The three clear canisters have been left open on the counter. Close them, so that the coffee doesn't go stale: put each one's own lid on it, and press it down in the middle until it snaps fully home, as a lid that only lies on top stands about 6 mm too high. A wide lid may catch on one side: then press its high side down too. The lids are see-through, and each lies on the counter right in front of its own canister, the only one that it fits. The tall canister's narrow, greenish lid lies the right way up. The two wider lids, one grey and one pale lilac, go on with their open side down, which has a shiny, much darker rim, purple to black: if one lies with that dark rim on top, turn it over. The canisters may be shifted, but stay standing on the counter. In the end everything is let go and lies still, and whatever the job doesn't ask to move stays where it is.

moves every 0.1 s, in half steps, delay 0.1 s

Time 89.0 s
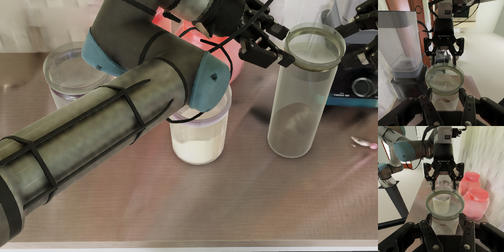C552 R559650408418557500500500600061 L539649408582558501502500400060

R488524497 L502524496
R498518498 L492518497
R510512499 L482512496
R512500499 L484494496
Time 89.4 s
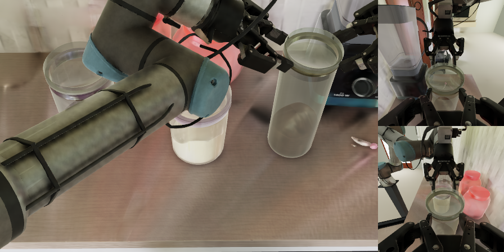C552 R559652408418557500499500600061 L538652408582558501501500400060

R514490500 L486480498
R516482502 L490462499
R514478502 L494456499
R512474497 L508454501500500500488
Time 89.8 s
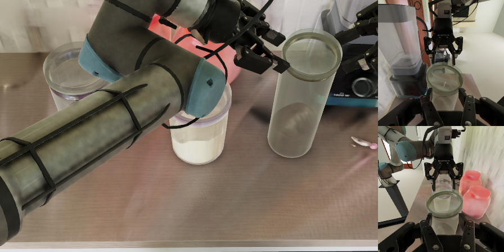C552 R561651408418557499499500600060 L537651408582558501501500400059

R511474491 L518456502500500500488
R509478491 L520464502500500500488
R508482483500498498505 L528472501
R507486475502498498505 L534482500500500500482
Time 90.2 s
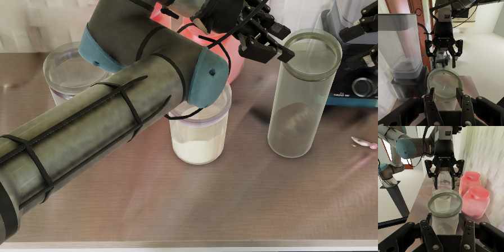C552 R562649407418557499499501600060 L539646408582558501501500400047

R505490474502500498505 L532490499500500500484
R503496468502500500508 L538492500500500500468
R504500464500500500505 L540494500500500500468
R504500466 L536494500500500500480
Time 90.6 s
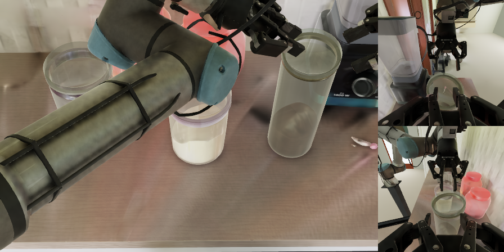C552 R563648404418557499499500600065 L543645408582558501501500400031

R504502462500500500507 L538496500500500500468
R504502460500500500505 L540496500500500500480
R502502464 L534498500500500500484
R502502464500500500507 L526506501500500500484
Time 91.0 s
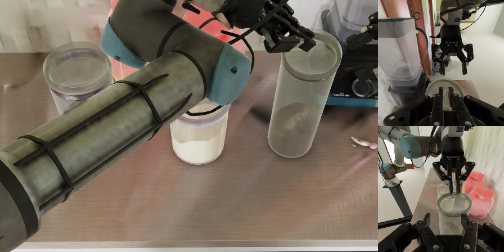C552 R563649400418557499499500600070 L547644408582558501501500400009

R502502464500500500505 L518512500
R504502466 L510518501
R503500474 L506518501
R502500482 L504518500
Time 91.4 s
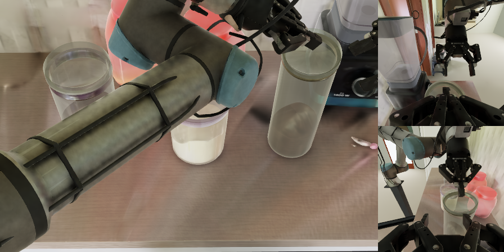C552 R563649396418557499499500600076 L549646408582558501501500400000

R501498488 L502520500
R501498494 L500520500
R500498496 L500522498
L498526498
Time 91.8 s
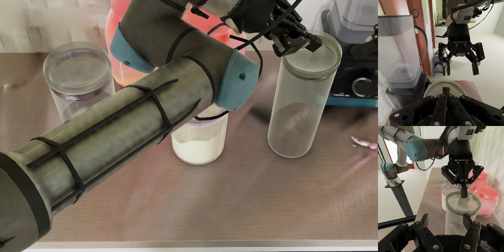C552 R564650395418557499499500600076 L550647408582557501501501400000

L498524498
L500520498
L500514500
L500514500
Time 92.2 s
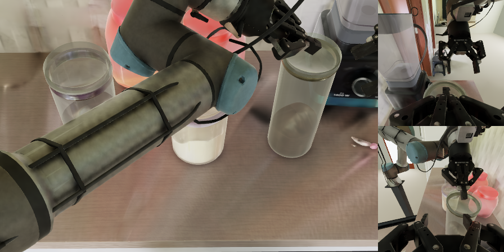C552 R564649394418557499499500600076 L550648408582557501501501400000

L500508500
L500504500
L500500500
L500496500
L500494500
L500490500
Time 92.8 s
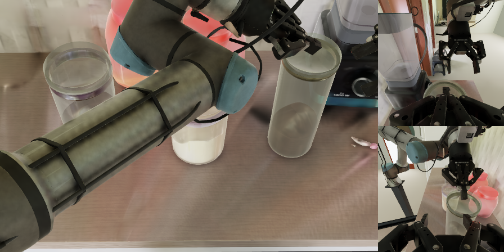C552 R564649394418557499499500600076 L550648408582557501501500400000

L500488500
L500486500
L500486498
L500486498
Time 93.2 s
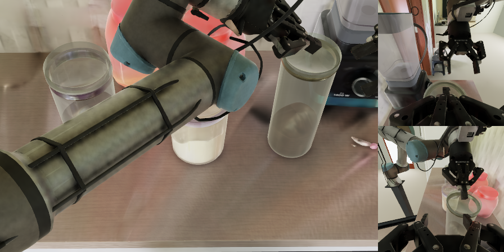C552 R564649394418557499499500600076 L550648408582558501501500400000

L500484498
L500484498
L500484500
L500484500
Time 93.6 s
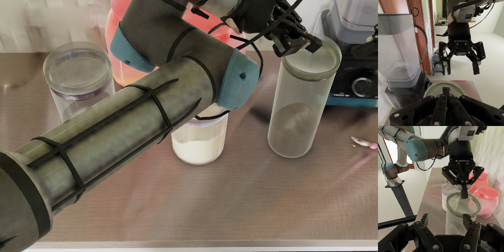C552 R564649394418557499499500600076 L550647408581558501501500400000

L500484500
L500482500
L500482498
L500482498
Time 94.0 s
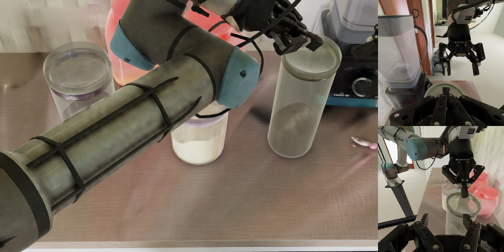C552 R564649394418557499499500600076 L550646408581558501501500400000

L500484498
L500486498
L500488500
L500490500
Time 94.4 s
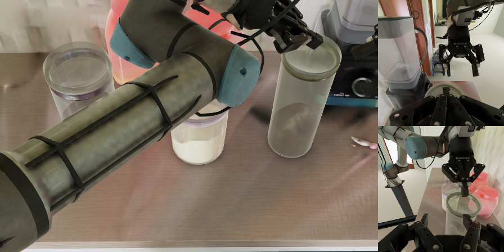C552 R564649394418557499499500600076 L550645408581558501501500400000

L500492500
L500494500
hold
hold
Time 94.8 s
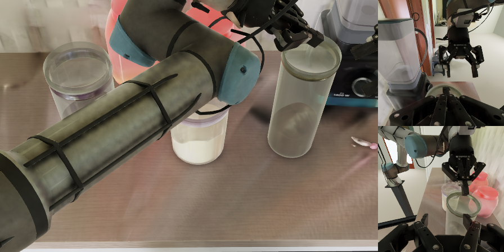C552 R564649394418557499499500600076 L550644408582558501501500400000

hold
hold
hold
R498498496 L493502489500500500517
R499498492 L488500479500500500517
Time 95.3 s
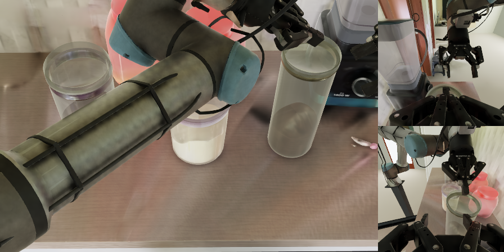C552 R564649394418557499499500600076 L550644408582558501501500400000

R499496488 L481500468500500500517
R500496486 L481500468500500500517
R500496484 L480498464500500500522
R500496482 L478498463500500500518
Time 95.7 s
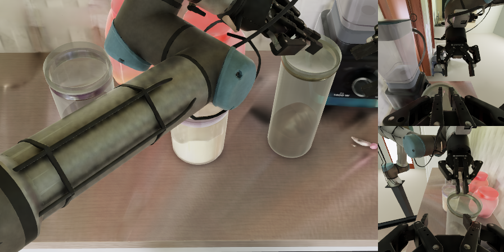C552 R564649394418557499499500600076 L548643405582558501501500400017

R500496482 L478498461500500500518
R500496482 L480498464500500500518
R500496482500500500507 L480498464500500500522
R500496482500500500507 L478498461500500500517
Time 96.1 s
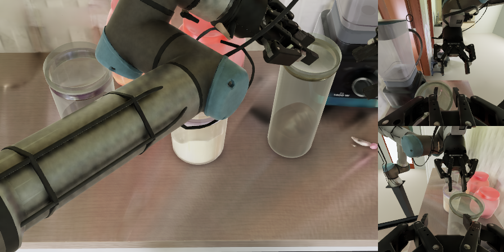C552 R564648392418557499499500600076 L545643401582558501501500400035

R500496482500500500507 L478498461500500500517
R502496482500500500507 L480498464500500500517
R502496484 L480498466500500500522
R502496484 L481498468500500500518
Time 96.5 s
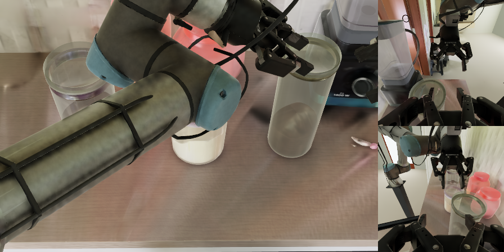C552 R564648390418557499499500600083 L543642396582558501501500400052

R500498486 L483498470500500500518
R500498486 L485498472500500500518
R499498488 L486500476500500500505
R501498488 L488500479
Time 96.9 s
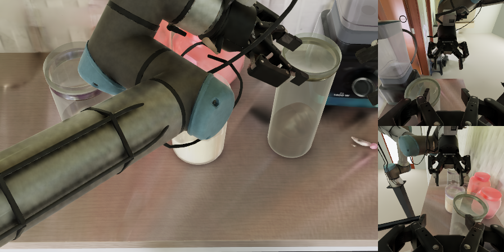C552 R564647389418557499499500600083 L541642392582558501501500400069

R501498490 L490500483
R501498490 L490500483500500500518
R501498490 L492500485500500500518
R501500492 L492500485500500500518
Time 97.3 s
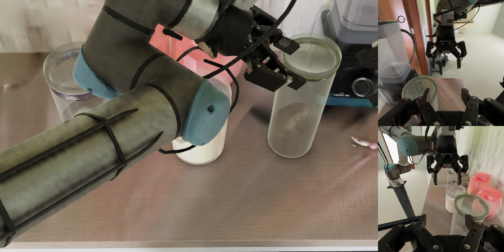C552 R564647388418557499499500600083 L539642390582558501501500400069

R499500492 L491500487500500500518
R499500492 L493500487500500500505
R499500492 L493502489
R501500492 L495502489
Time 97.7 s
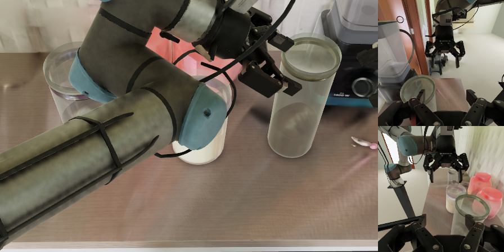C552 R564647387418557499499500600083 L539641388582557501501500400087

R501500494 L495502491
R501500494 L495502491
R501500494 L495500491
R501500494 L495500491
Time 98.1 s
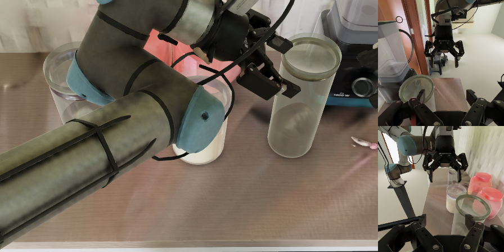C552 R564647387418557499499500600083 L538641388582557501501500400087

R501498494 L495500491
R501498494 L495502491
R500498496 L495502491
L495502493
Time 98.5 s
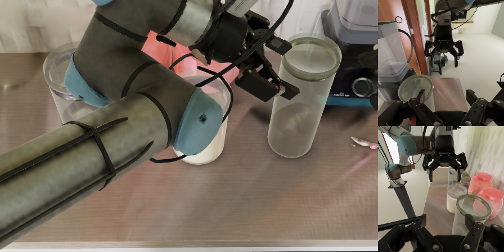C552 R564647386418557499499500600083 L537641386582557501501500400087

R500500498 L497502494
R500500498 L497502494
L497502494
L498502496
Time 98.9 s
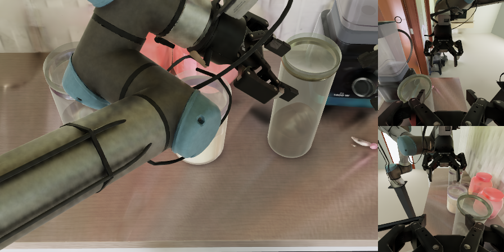C552 R564647386418557499499500600083 L537641386582557501501500400087

hold
hold
hold
hold
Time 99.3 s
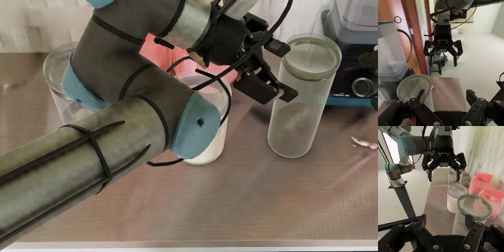C552 R564647386418557499499500600083 L537641385582557501501500400087

hold
hold
hold
hold
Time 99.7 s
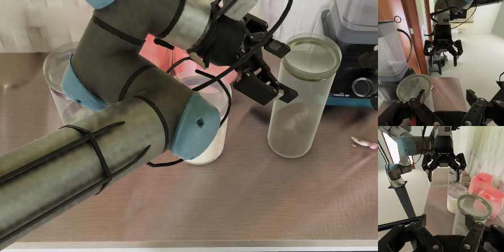C552 R564647386418557499499500600083 L537641385582557501501500400087

hold
hold
hold
hold
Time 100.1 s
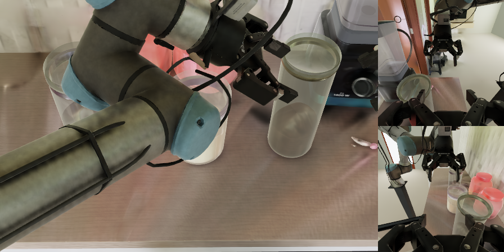C552 R564647386418557499499500600083 L537641385582557501501500400087

hold
hold
hold
hold
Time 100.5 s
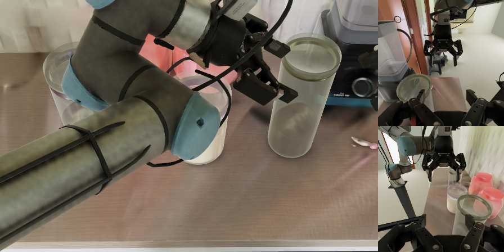C552 R564647386418557499499500600083 L537641385582557501501500400087

done
